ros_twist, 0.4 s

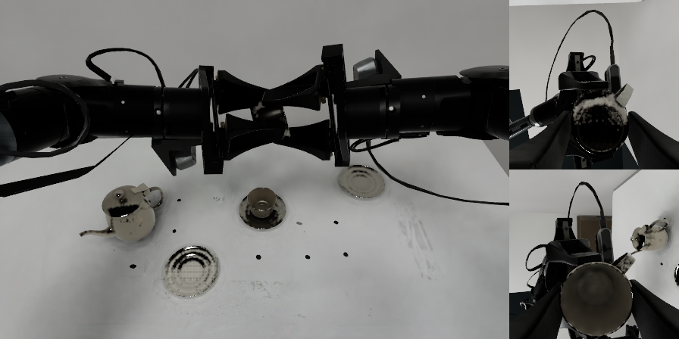R 401 -32 291, 24 94 -22, 3 -24 -97, 55. L 401 -20 295, 13 -98 -16, 99 12 8, 53. Camera 86 -3 538, 68 0 -73, -2 -100 -2

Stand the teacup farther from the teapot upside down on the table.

right_twist: {linear: {x: 0.001, y: -0.001, z: 0.000}, angular: {x: 0.00, y: 0.00, z: 0.00}}
right_gripper: {position: 0.042}
left_twist: {linear: {x: 0.001, y: -0.001, z: 0.000}, angular: {x: 0.00, y: 0.00, z: 0.00}}
left_gripper: {position: 0.034}
